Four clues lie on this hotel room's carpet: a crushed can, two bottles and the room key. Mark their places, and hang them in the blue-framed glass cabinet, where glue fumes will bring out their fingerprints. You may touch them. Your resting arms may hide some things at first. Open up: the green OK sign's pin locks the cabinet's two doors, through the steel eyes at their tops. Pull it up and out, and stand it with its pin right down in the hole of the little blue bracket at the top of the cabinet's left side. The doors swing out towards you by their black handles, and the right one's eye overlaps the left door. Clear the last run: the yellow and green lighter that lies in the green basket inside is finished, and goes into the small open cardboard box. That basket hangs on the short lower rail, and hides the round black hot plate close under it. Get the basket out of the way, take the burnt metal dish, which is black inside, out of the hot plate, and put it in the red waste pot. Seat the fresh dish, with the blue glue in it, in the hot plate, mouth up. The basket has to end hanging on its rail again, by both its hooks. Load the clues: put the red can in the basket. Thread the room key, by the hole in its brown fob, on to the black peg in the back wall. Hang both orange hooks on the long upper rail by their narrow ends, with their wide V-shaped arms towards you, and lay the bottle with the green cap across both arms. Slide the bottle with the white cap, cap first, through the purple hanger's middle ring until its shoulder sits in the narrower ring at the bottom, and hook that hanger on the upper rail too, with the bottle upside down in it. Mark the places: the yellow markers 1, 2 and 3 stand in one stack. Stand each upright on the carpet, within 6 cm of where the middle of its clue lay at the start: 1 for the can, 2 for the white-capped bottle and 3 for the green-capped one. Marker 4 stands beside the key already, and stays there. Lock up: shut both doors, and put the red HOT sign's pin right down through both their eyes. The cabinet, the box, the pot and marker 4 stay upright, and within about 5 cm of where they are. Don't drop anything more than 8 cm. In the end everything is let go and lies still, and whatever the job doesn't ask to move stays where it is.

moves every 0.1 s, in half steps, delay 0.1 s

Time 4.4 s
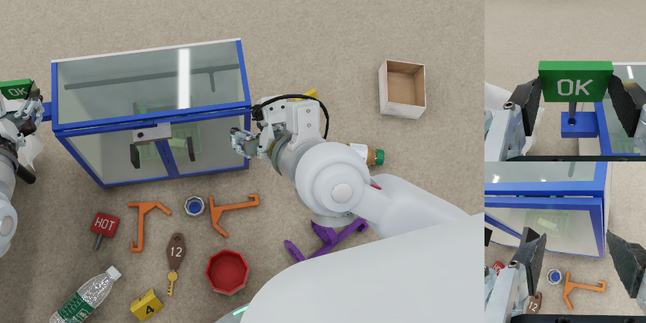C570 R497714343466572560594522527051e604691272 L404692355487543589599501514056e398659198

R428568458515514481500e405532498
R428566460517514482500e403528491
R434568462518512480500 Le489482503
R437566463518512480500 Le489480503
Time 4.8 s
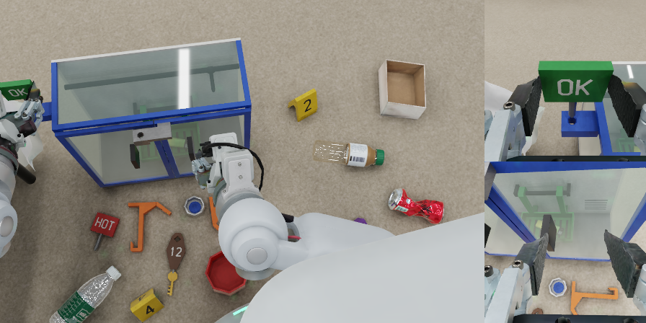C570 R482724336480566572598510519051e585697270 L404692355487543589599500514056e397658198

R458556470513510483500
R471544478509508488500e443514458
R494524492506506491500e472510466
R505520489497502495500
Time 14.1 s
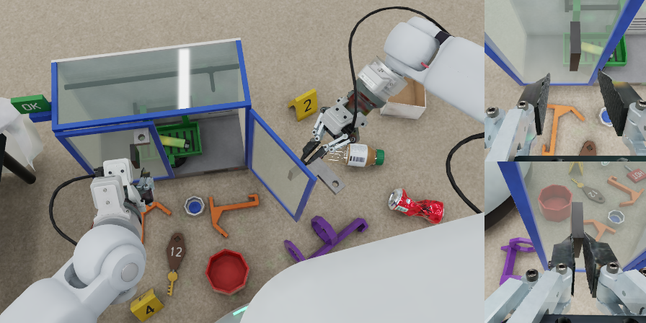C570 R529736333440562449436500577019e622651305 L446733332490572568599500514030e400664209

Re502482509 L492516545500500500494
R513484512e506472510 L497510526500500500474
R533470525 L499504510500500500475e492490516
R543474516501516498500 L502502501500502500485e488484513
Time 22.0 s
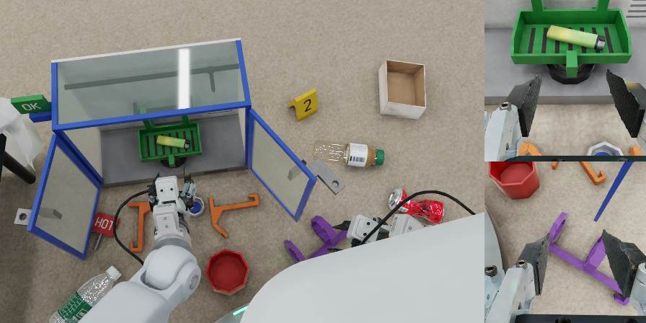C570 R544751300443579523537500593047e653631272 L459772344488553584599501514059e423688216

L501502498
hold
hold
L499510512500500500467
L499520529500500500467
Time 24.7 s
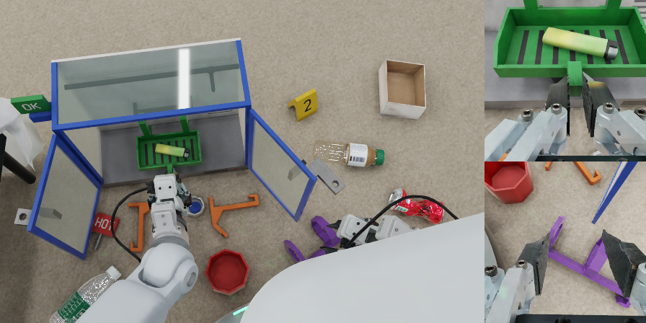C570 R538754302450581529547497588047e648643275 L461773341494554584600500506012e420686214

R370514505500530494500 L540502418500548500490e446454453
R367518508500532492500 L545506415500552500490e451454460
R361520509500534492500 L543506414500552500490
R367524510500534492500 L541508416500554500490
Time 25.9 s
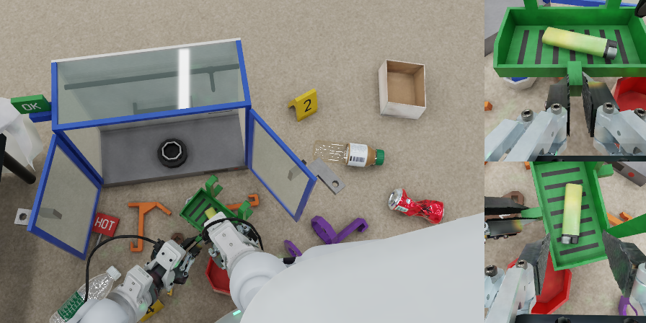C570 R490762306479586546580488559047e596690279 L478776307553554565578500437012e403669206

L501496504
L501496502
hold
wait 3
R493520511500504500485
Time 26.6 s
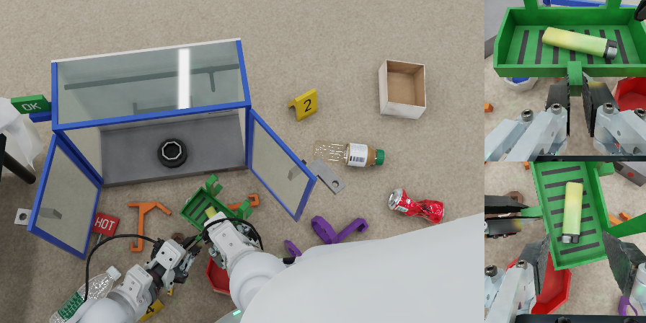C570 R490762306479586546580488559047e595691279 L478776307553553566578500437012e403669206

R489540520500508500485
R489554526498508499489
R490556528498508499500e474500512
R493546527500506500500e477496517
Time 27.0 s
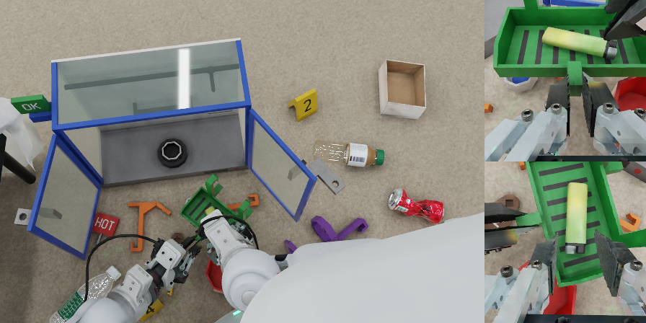C570 R488771311481586547583489554033e592691280 L478776307553553566578500437012e403669206

R493536519
R498520508498500499466
R499506504500500500466
R498500501500500500477
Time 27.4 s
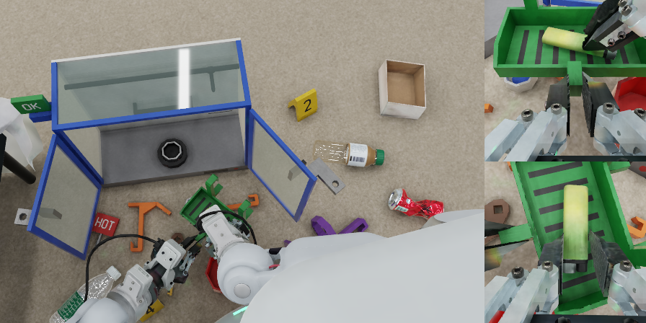C570 R487776313482586547584489554021e589691281 L478775307553553566578500437012e403669206

R498500499500500500479
R499500498500500500479
R501500498500500500479
Re500496508
R505476489
R509452480
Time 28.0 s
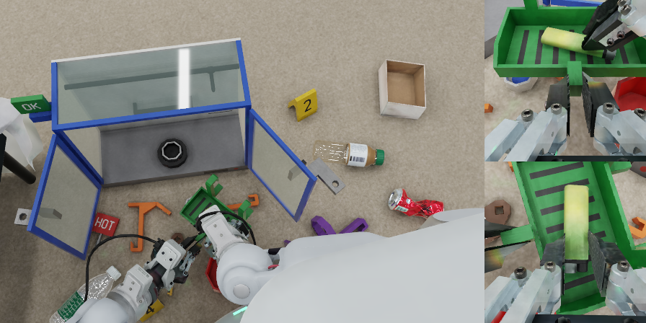C570 R488774313482586547584488553021e591690282 L478776307553553566577500437012e403669206

R531438467493498502490
R554438460489498503490
R596458465482500504490
R619476463476500504490
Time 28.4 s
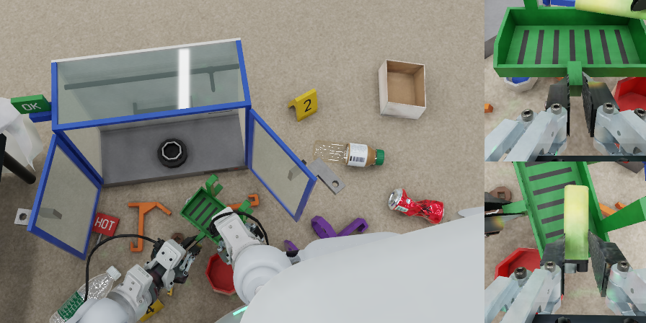C570 R498764305480589540583494555021e604685282 L478776307553553566577500437012e403669206

R638486472476500504490
R639484477477500502490
R630488485479502503490
R622488499482504504490e603392494
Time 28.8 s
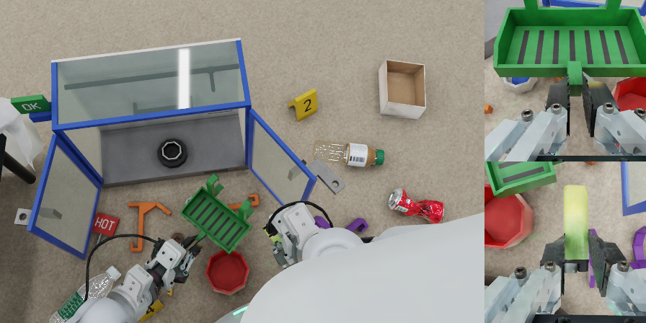C570 R525762300478595524583505555021e628669280 L478775307553553566577500437012e403669206

R617494520487506501490e584396495
R612498540492508500490
R598504561496514499490
R595508581501518496490
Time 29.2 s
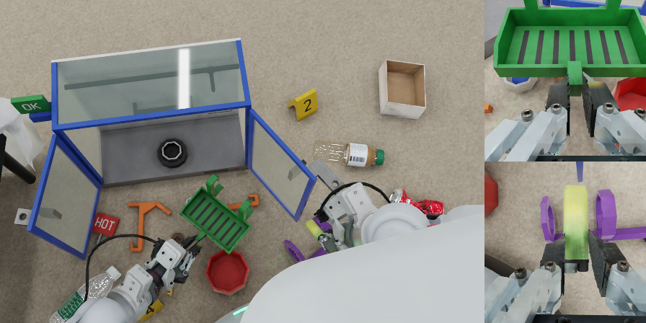C570 R547762306479596518586510550021e643652278 L478775307553553566577500437012e403669206

R582510604507520498490
R578512620511522497490
R574514629513524497490
R571516630513524497490
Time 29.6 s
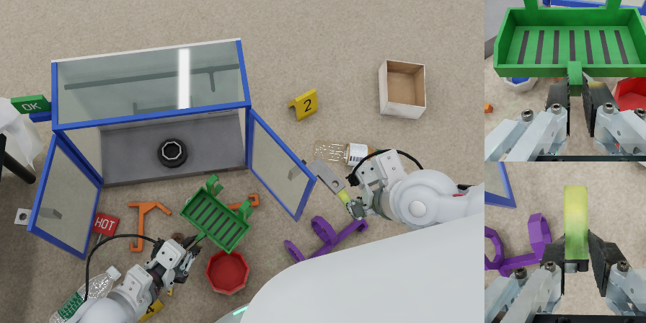C570 R561764327483595526592506538021e646647278 L478775307553553566577500437012e403669206

R575516631512526495490
R571516630511526497490
R567514631513524497490
R571516630513524497490
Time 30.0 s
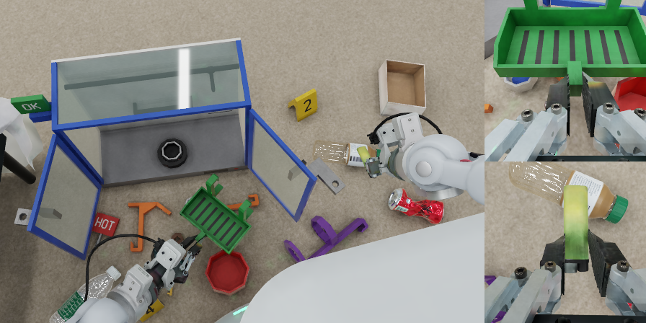C570 R576768352491593536598501522021e644649281 L478775307553553566577500437012e403669206

R571514630513524497490
R573514631514526495490
R571514630513526497490
R569514630513524497490
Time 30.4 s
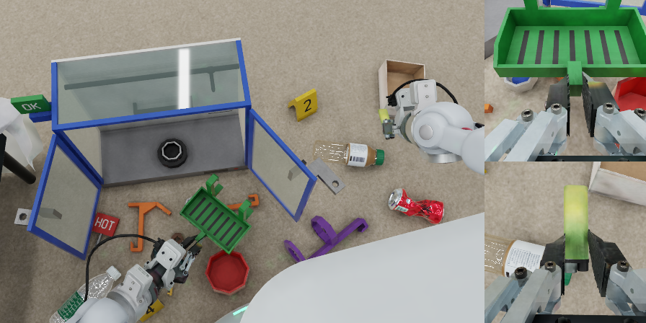C570 R588771377499590544600498506021e638654285 L478775307553553566577500437012e403669206

R570512620511522497490
R561510607511520497490e452536527
R547508579509516498490e462530519
R532506552504512499490
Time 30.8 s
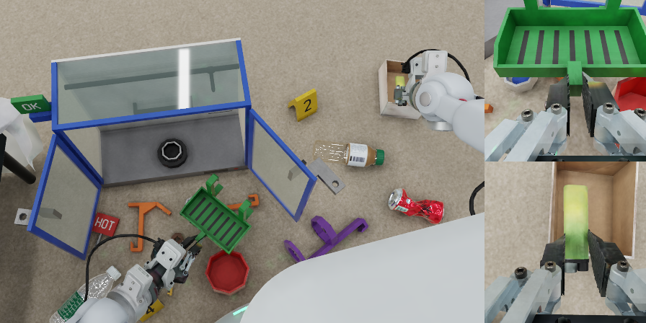C570 R599773397507586550600496493021e630659291 L478775307553553566577500437012e403669206

R518502525502506499490
R505498514
hold
hold
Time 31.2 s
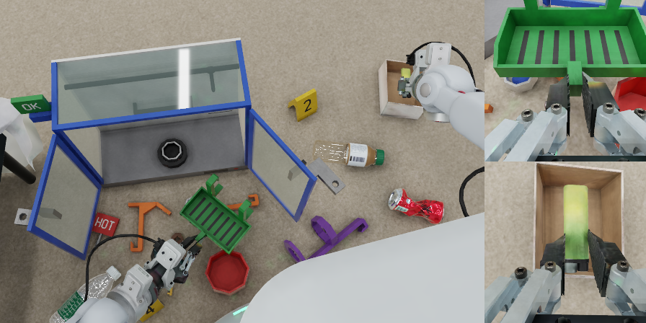C570 R602774400509586551599495490021e627661292 L478775307553553566577500437012e403669206

hold
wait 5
R507510512
R514522526
R519544524
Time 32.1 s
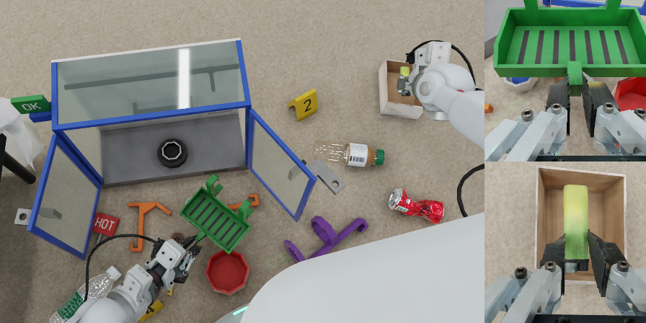C570 R602775403508585551600497491021e624663294 L478775307553553566577500437012e403669206

R518562517
R514566504
R513558499
R511544497
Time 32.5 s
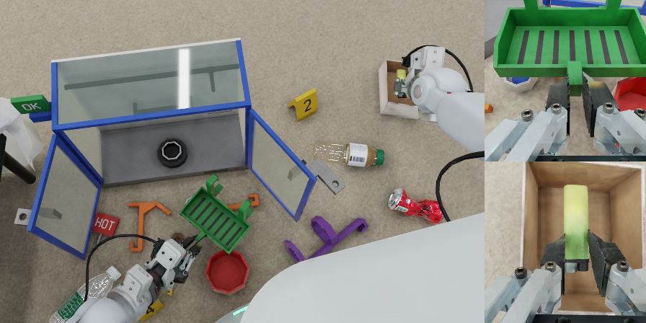C570 R603787406508585551600497491021e616667297 L478775307553553566577500437012e403669206

R509536498
R506520500500502500514
R506506500500502500510
R504500499500502500508
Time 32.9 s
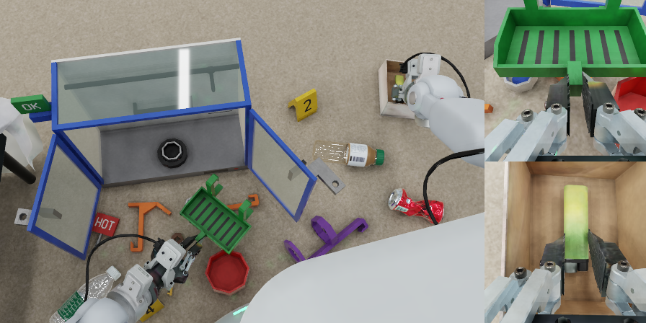C570 R604791406508585551599496490029e611670298 L478775307553553566577500437012e403669206

hold
hold
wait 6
R500478494
R499456489
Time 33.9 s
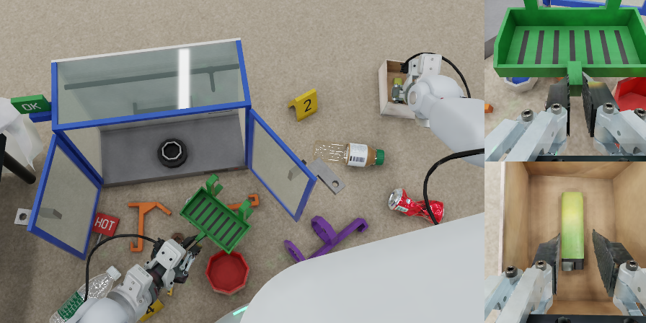C570 R605790405509586551599496489030e615668297 L478775307553553566577500437012e403669206

R494424484
R486408476499496502500
R483426446498478501540
R483454417496462501540
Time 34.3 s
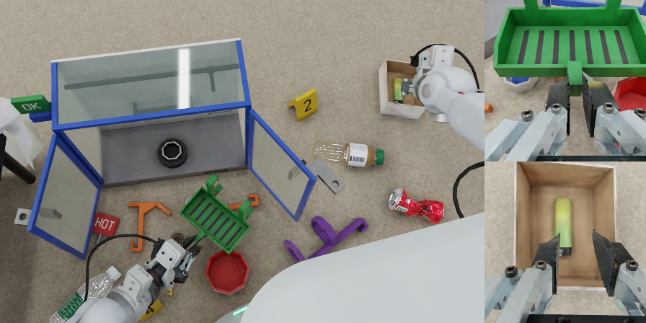C570 R605774400507585551600496493039e629660291 L478775307553553566577500437012e403669206

R490490382492448498540
R491506369492440498540
R495516360490440497531
R499516361488440497519
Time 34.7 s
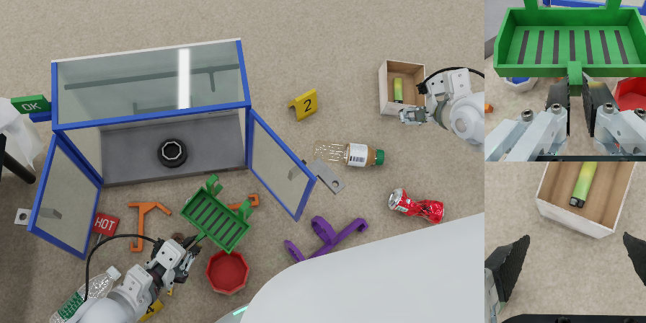C570 R604773377489588547594495533095e643648281 L478775307553553566577500437012e403669206

R499514363490440497506
R503512364490442497500e534456459
R503514362488442497500e528462464
R500510368490442499500
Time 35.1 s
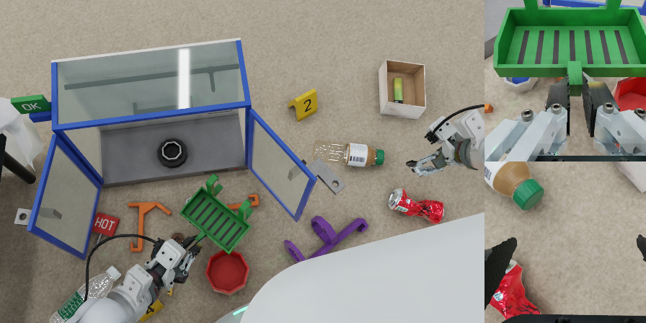C570 R604775350473591532572496570100e651638274 L478775307553553566577500437012e403669206

R501508386492450498500
R505512396492458498500
R499506425494468500500
R502506445496478499500
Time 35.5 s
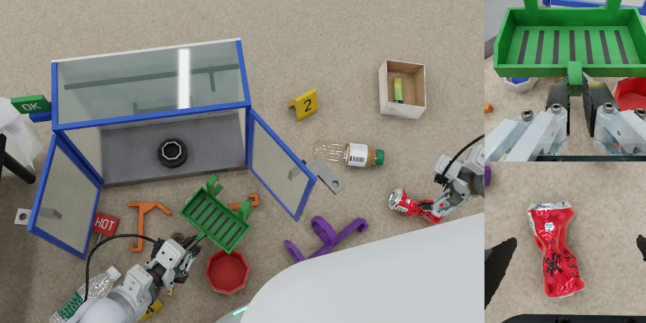C570 R604777330466592519547499588100e653633271 L478775307553553566577500437012e403669206

R501502473498490499500
R500504485
R499502496
R501502496
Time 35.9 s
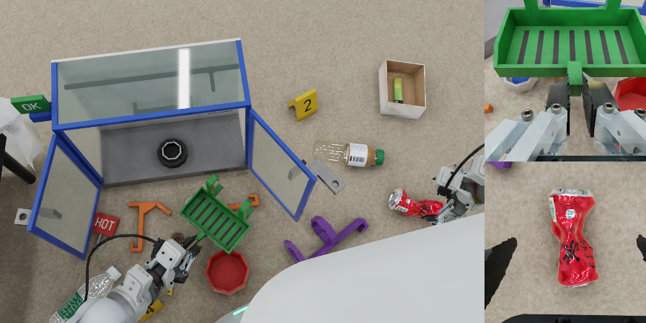C570 R604777327465592517543499590100e654632271 L478775307553553566577500437012e403669206

R501502496
R501502496
hold
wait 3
R492524500500498500467
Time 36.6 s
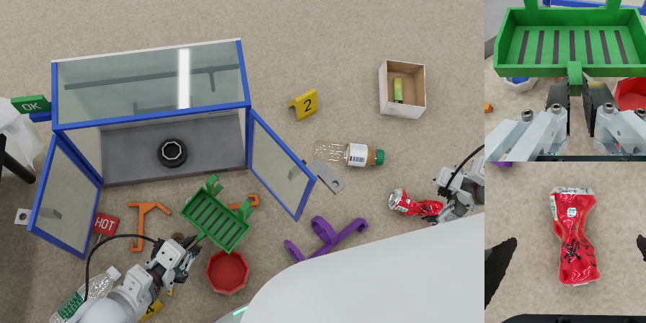C570 R604777327465592517543500590100e653633271 L478775307553553566577500437012e403669206

R485548502500494500467
R481562501500494500475
R484564504500496500492
R488554505
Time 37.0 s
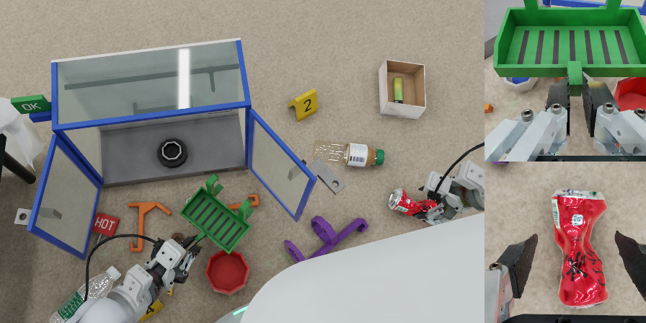C570 R600787328464592516539500592068e650640274 L478775307553553566577500437012e403669206

R490544506
R497522505501500498460
R499508502501500498460
R503500503501500498460
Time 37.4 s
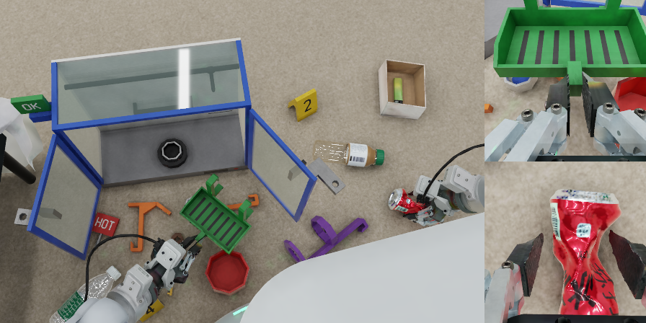C570 R599793328464592515539500592040e647646275 L478775307553553566577500437012e403669206

R501500502500500500460
R501500502500500500466
R501500502500500500466
R501500502500500500466
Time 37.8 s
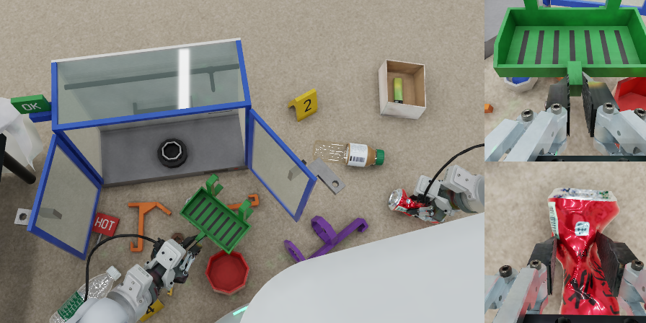C570 R599793328464592515539500592035e648644275 L478775307553553566577500437012e403669206

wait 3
R500474500
R500448500
R474432487501506498490
R448430470499512498490
R405442438496516499490
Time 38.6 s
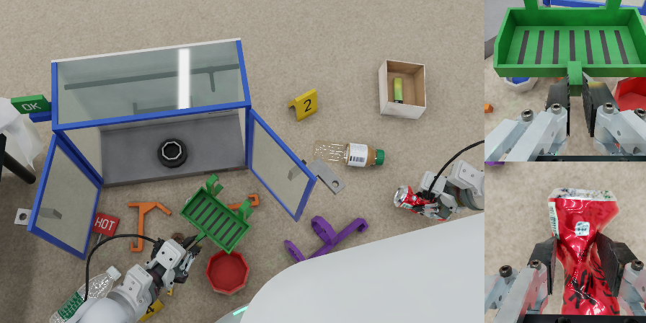C570 R596782326468593516544499590034e651639273 L478775307553553566577500437012e403669206

R390456421497520497490
R373462409494522498490
R375462409494522498490
R373464417496520499490
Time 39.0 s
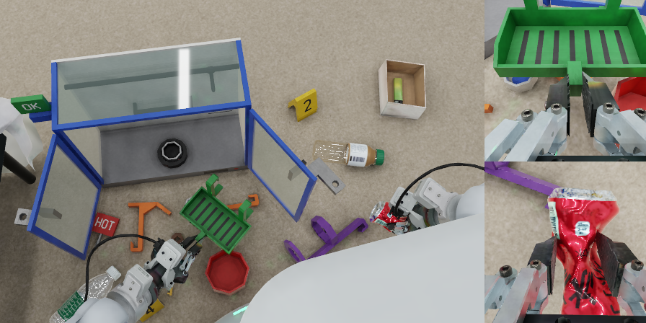C570 R577775312476595519559499581034e651639271 L478775307553553566577500437012e403669206

R371464418494520498490e480568491
R369466430496518499490e469586494
R364466441498516501490
R364470452498514501490
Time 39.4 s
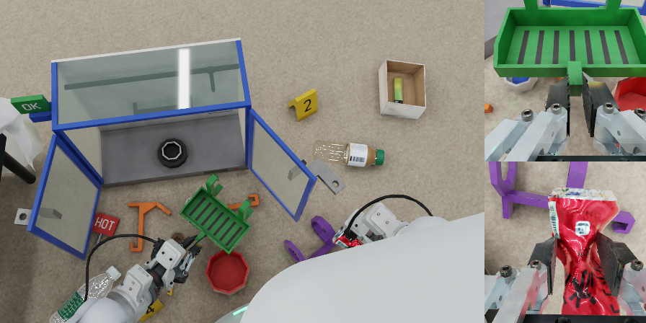C570 R553769298482596520570498572034e645654271 L478775307553553566577500437012e403669206

R363472462498514501490
R360476473499512504490
R358478481499512504490e393596530
R363482493499510502490e383580544
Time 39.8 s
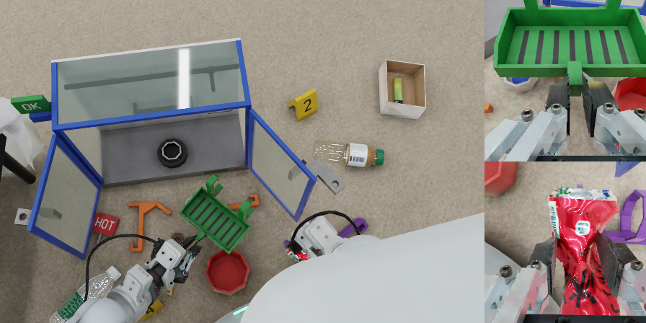C570 R526765292483596520577500564034e628675272 L478775307553553566577500437012e403669206

R367482510503504503490
R376486529
R385490544505500503490
R395492578509496506490e413498572
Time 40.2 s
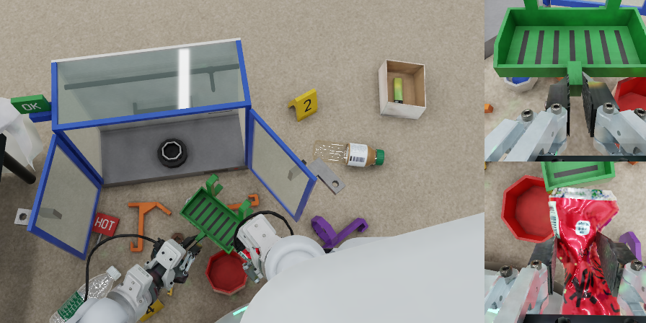C570 R500762296481596523578500563034e606685281 L478775307553553566577500437012e403669206

R402496590508492508490e425476588
R422494601511490505490
R430496585509490504490
R451500561505494503490
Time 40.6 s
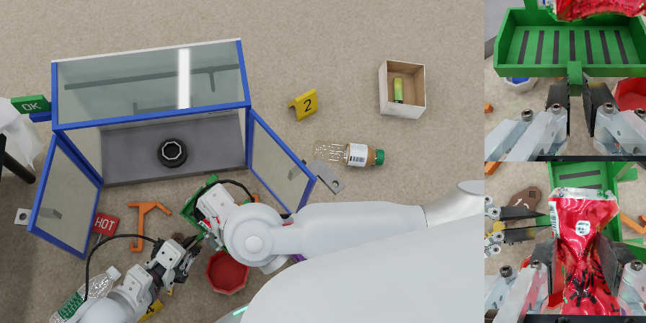C570 R483761312475593526573501568034e593683293 L478775307553553566577500437012e403669206

R467500545503496503490e472464553
R486500523e487468542
R498498516
hold
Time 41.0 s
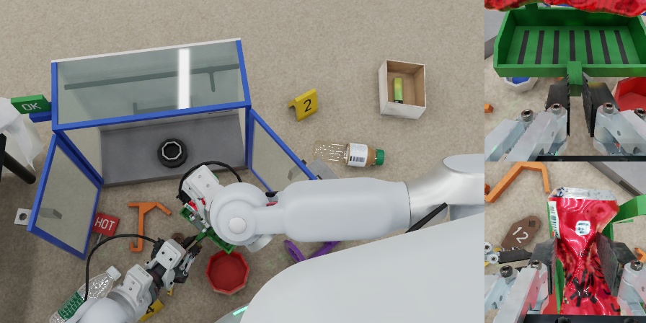C570 R478761318473592527572501570034e589679299 L478775307553553566577500437012e403669206

hold
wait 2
R503518497
R505536495
R508546494e493486517
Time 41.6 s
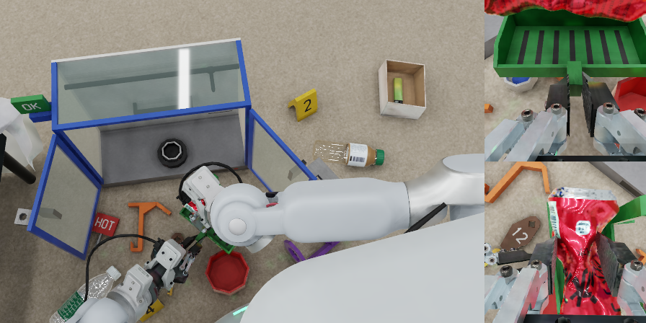C570 R478764318472592527572501570034e588679300 L478775307553553566577500437012e403669206

R505544495e487480526
R501534502
R501532502
R500518500500500500515e487486517
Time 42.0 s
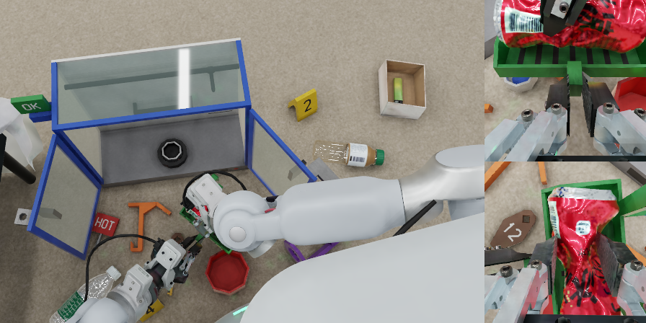C570 R479771318473592527572501570034e587676302 L478775307553553566577500437012e403669206

R502508499500500500515e490478524
R499498502502498499513
R498498499501500498505
hold
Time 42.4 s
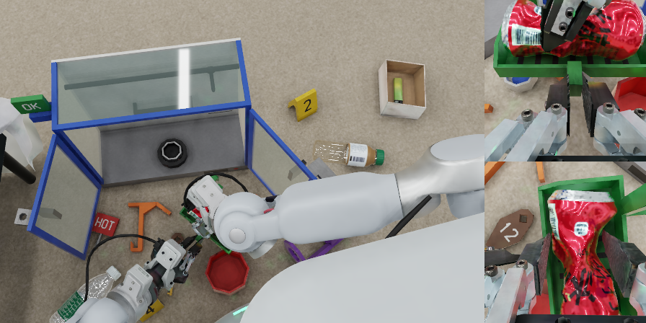C570 R479772317473592527572501570047e586674304 L478775307553553566577500437012e403669206

hold
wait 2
R505480495
R509458490
R518426488505496505500
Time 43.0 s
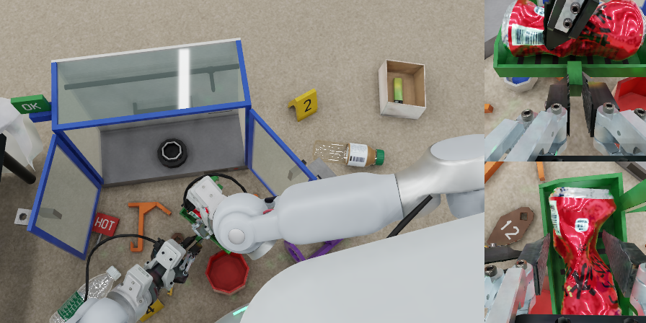C570 R480769316474593527572500569048e588673305 L478775307553553566577500437012e403669206

R524406488508494510500e554454524
R546404491512490516508e588440521
R563408496518484519508
R582444495512488516506
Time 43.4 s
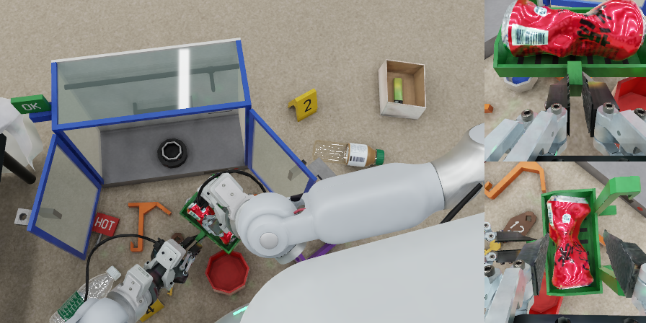C570 R489751317463586534568500574053e602664307 L478775307553553566577500437012e403669206

R583468493507492512500
R565486496504494507500
R549492496503496505500
R521494497
